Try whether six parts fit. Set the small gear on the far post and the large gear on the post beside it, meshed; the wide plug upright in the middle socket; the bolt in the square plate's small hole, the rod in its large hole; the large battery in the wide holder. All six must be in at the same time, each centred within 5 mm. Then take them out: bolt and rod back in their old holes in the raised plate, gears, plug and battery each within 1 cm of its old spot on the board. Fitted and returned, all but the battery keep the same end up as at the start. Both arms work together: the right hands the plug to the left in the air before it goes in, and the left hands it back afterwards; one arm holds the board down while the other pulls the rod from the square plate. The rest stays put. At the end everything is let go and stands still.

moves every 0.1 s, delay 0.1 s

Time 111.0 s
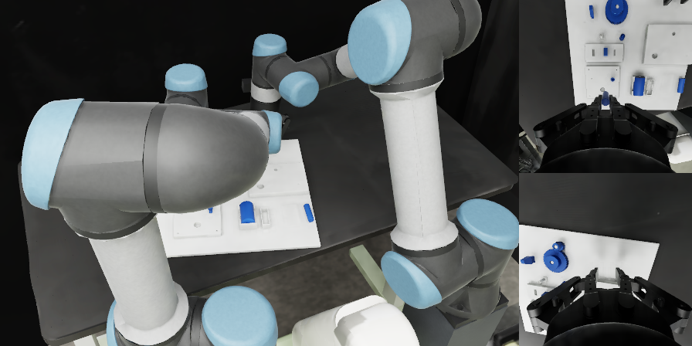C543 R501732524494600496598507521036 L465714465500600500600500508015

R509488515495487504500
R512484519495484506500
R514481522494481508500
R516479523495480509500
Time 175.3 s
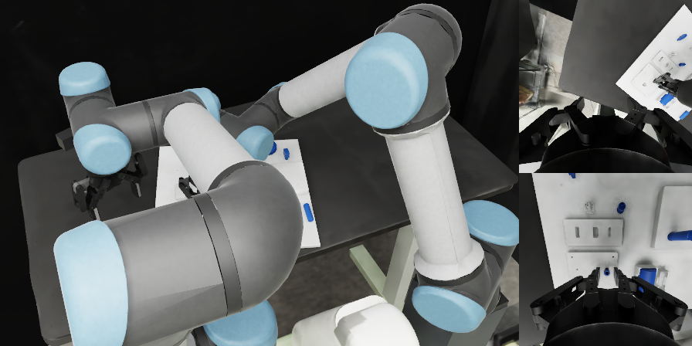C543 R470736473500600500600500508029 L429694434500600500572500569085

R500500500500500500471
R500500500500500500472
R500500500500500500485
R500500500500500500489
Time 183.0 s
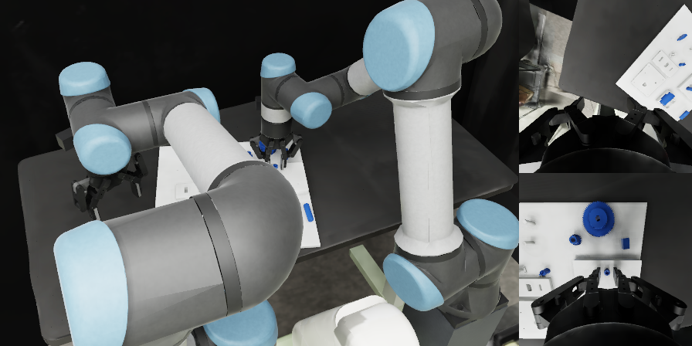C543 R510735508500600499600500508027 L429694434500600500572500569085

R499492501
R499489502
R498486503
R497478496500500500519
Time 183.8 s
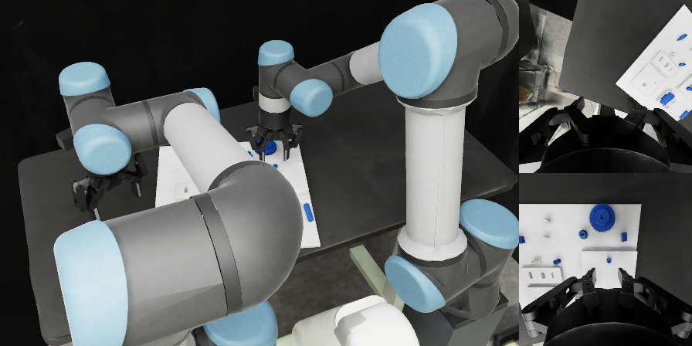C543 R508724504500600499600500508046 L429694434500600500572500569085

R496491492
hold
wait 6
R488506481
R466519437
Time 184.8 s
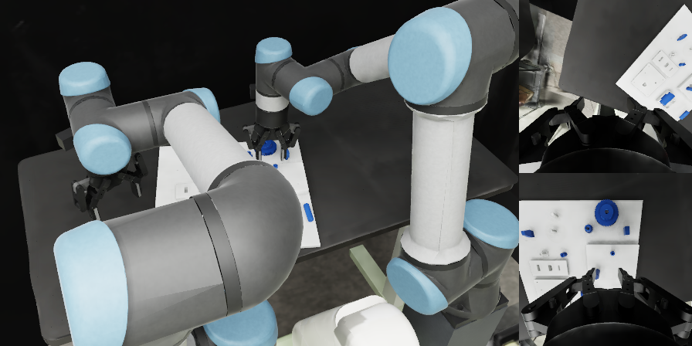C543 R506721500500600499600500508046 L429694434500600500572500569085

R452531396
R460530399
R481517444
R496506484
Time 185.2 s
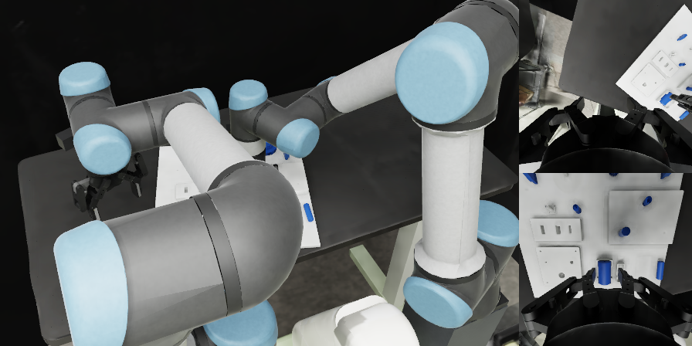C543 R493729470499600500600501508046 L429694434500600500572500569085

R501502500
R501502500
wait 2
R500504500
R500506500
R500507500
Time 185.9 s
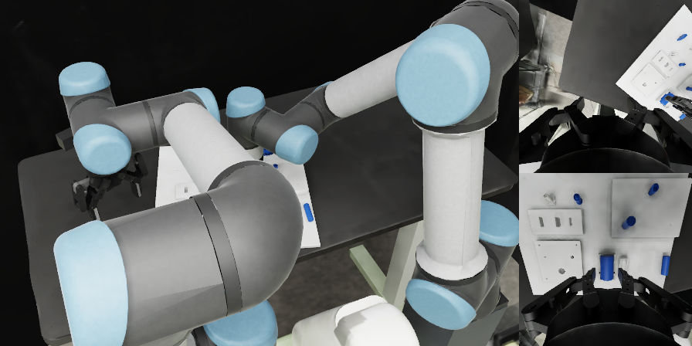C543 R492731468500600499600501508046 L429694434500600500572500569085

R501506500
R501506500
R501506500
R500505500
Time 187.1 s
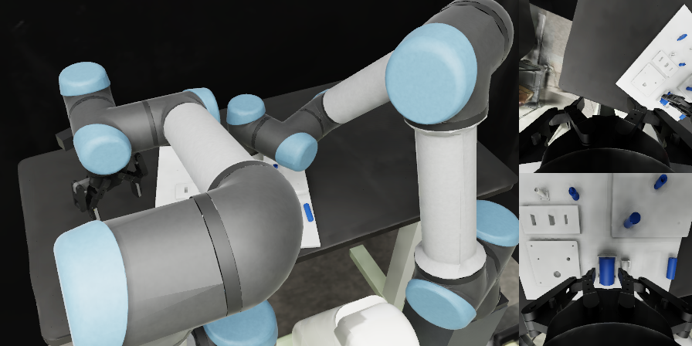C543 R492735468499600499600501508046 L429694434500600500572500569085

R500503500
R500504499
R501504499
R501504499
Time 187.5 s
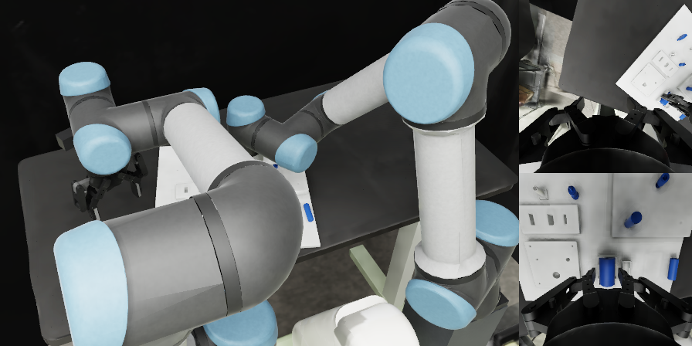C543 R492736468500600499600501508046 L429694434500600500572500569085

R500502500
hold
hold
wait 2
R500501500501500499460
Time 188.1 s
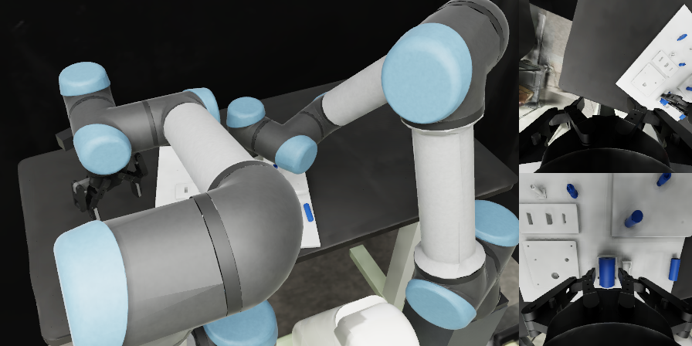C543 R492737468500600499600500508046 L429694434500600500572500569085

R500500500501500499460
R500500500501500500460
R500499500500500500469
R500500500500500500470
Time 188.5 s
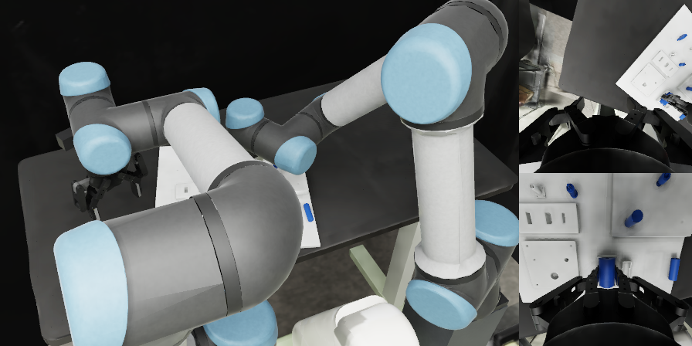C543 R492737468500600500600500508030 L429694434500600500572500569085

R500500500500500500470
R500500500500500500470
hold
hold
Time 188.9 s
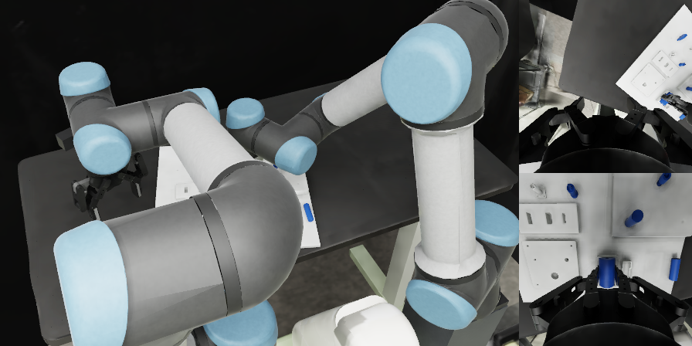C543 R492737468500600500600500508030 L429694434500600500572500569085

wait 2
R500499500
R499497501
R499495501
R499493501
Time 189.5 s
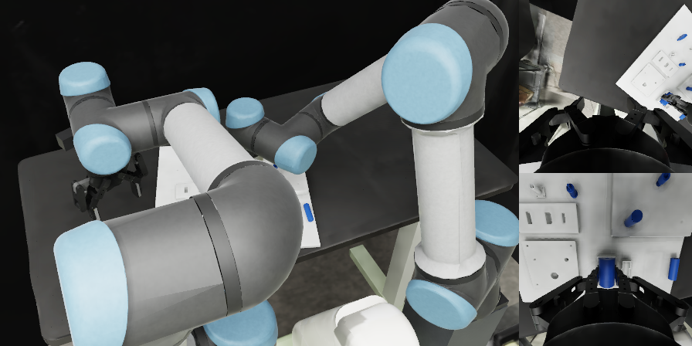C543 R492737468500600500600500508030 L429694434500600500572500569085

R499490500
R498487501
R498483501
R498480501
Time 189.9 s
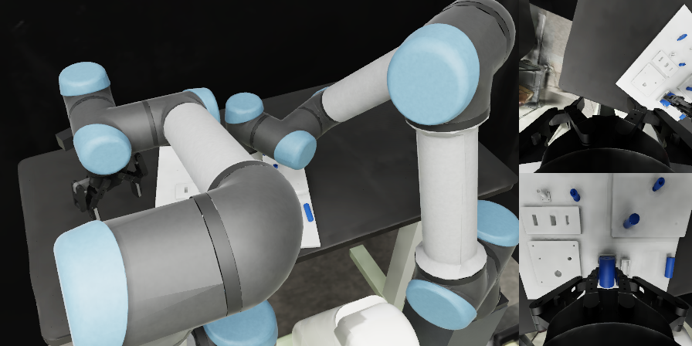C543 R492733468500600500600500508030 L429694434500600500572500569085

R504478500
R509478500
R515480501
R518483502
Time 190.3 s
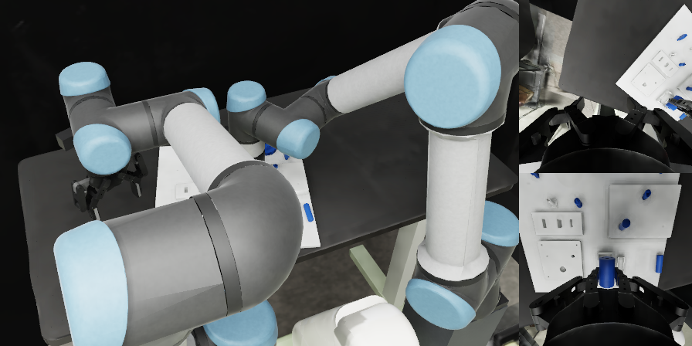C543 R494726468500600500600500508030 L429694434500600500572500569085

R513490502
R506496500
hold
hold
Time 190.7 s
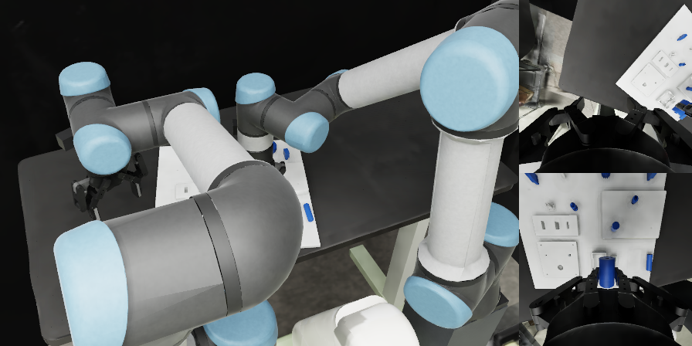C543 R497723469500600500600500508030 L429694434500600500572500569085

R513508503500499500490
R540526507500498500490
R564540508499498501490
R560536504
R532518501
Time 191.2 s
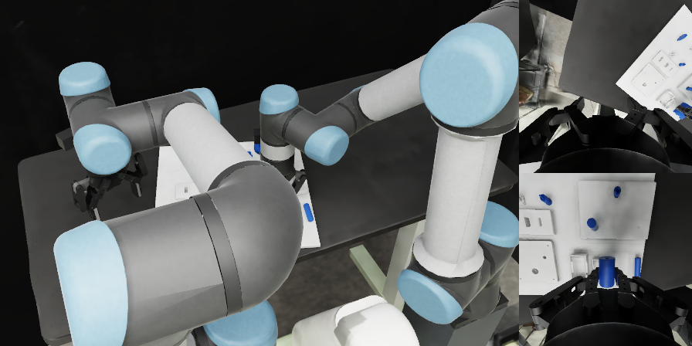C543 R512732470500600499600500510030 L429694434500600500572500569085

R509504500
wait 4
R500501500
R500502500
R500503500
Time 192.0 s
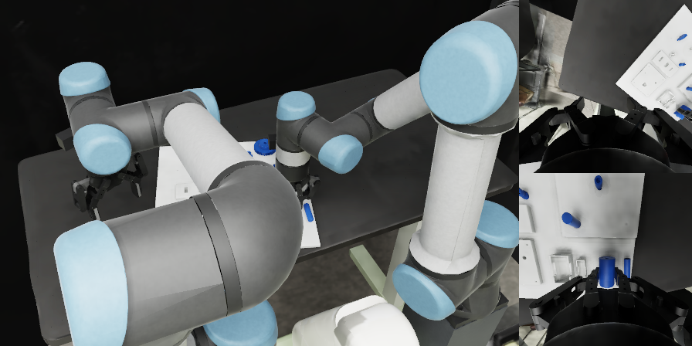C543 R517735471499600499600501510030 L429694434500600500572500569085

R500502500
R500503500
R500503500
R500503500
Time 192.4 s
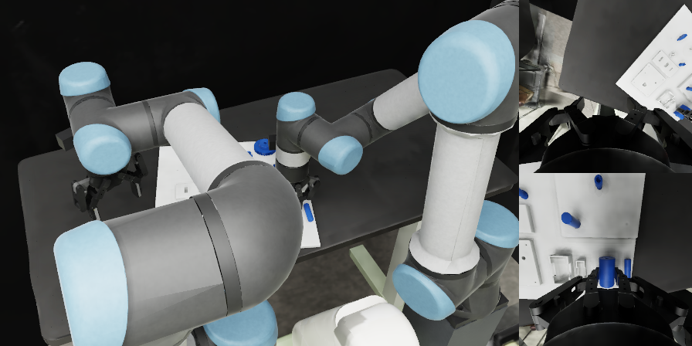C543 R517736471499600499600501510030 L429694434500600500572500569085

R500502500
R500503499
R500503499
hold
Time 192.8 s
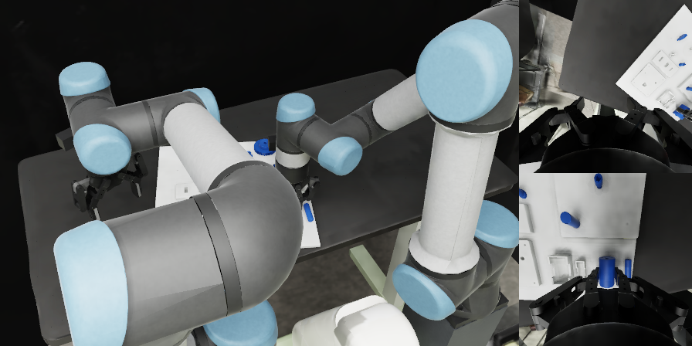C543 R517736471499600499600501510030 L429694434500600500572500569085

hold
hold
R500500500500499500516
R500500500500499500516
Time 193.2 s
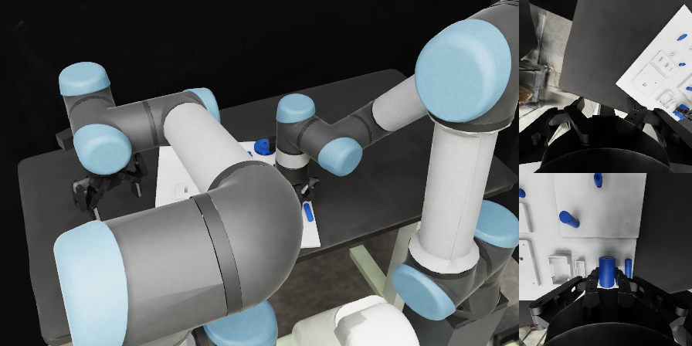C543 R517737471499600499600501510030 L429694434500600500572500569085

R500500500500499500516
R500500500500500500511
hold
hold
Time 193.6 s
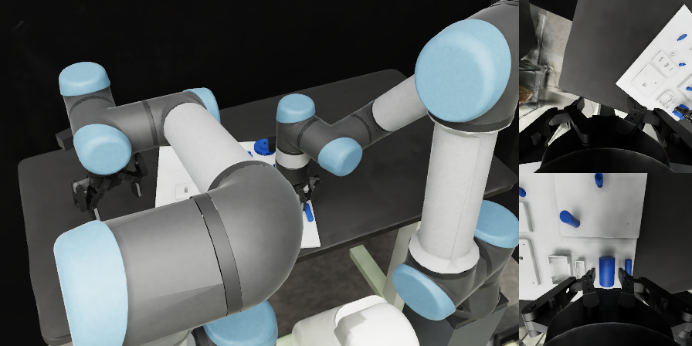C543 R517737471499600499599501510046 L429694434500600500572500569085

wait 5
R500499500
R500498500
R499496500
R499495501
R498492501
R498490501
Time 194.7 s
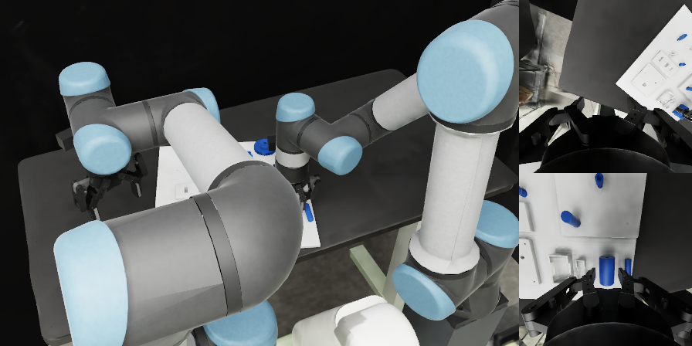C543 R517736470500600499599501510046 L429694434500600500572500569085

R498486502
R498484502
R500478501501500500539
R503474500501500500539
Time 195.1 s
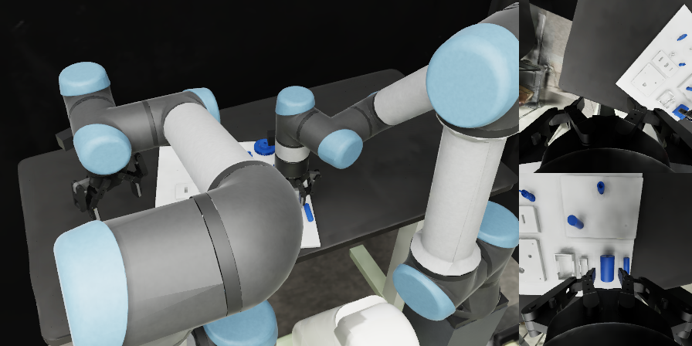C543 R517731471500600499599500511046 L429694434500600500572500569085

R504469500501500500539
R503468501500500500527
R503466502500500500516
R504465502
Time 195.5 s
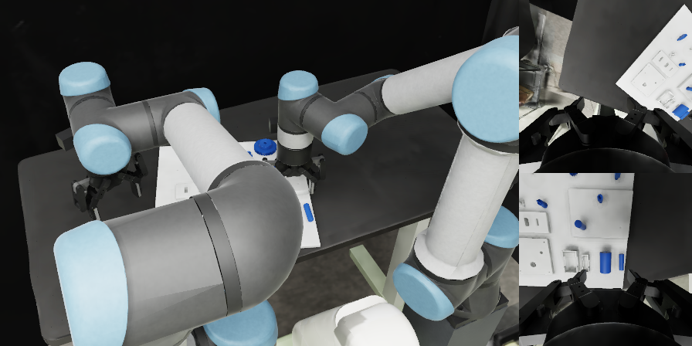C543 R518721470500600499599500511083 L429694434500600500572500569085

R505465502
R504465502
R504468502
R504469502
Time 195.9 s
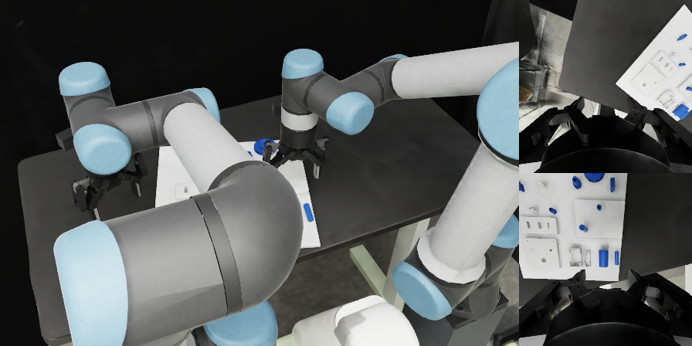C543 R520709470500600499599500511085 L429694434500600500572500569085

R505473502
R505475502
R503485502
R501493502
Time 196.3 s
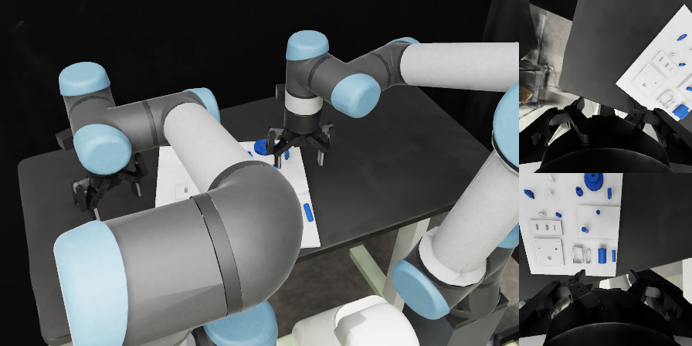C543 R522700470500600499599500511085 L429694434500600500572500569085

R500498502
R500498502
R500498502
hold
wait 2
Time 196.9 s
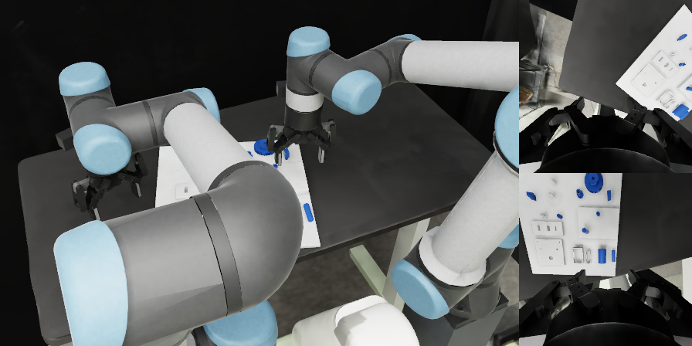C543 R522699471500600499599500511085 L429694434500600500572500569085

hold
hold
hold
hold
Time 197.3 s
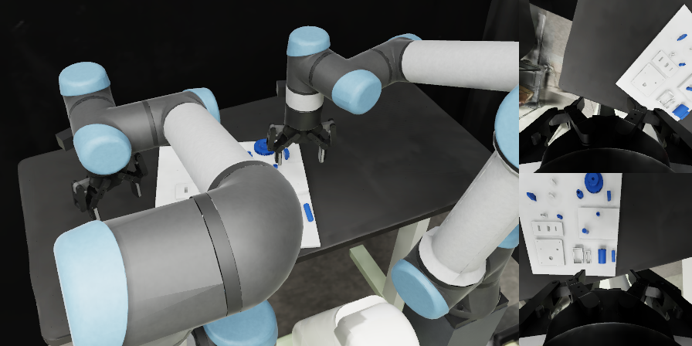C543 R522699471500600499599500511085 L429694434500600500572500569085

hold
hold
hold
hold
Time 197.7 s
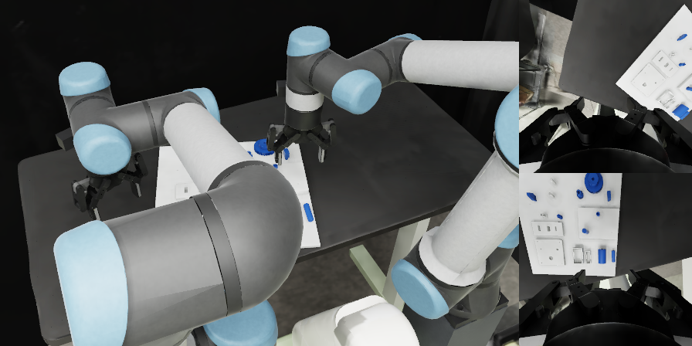C543 R522699471500600499599500511085 L429694434500600500572500569085

hold
hold
hold
